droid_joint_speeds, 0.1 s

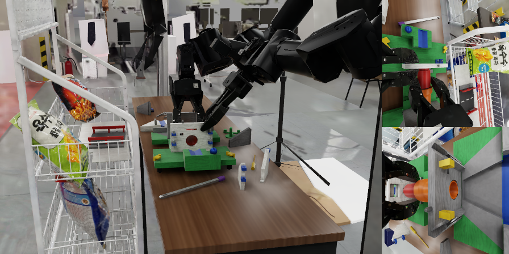R joints 149 -156 -142 -96 -161 -43 -73, 465 -52 76, 5 54 -84, -100 9 0, 40. L joints -52 29 -85 -114 100 10 84, 434 -6 118, 63 -2 -77, -10 -99 -5, 12. Camera 698 1046 438, -20 -94 -29, -98 21 0

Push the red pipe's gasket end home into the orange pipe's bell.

[0.00, 0.00, 0.00, 0.00, 0.00, 0.00, 0.00, 0.78, 0.01, -0.02, -0.01, 0.00, -0.01, -0.02, 0.01, 1.00]
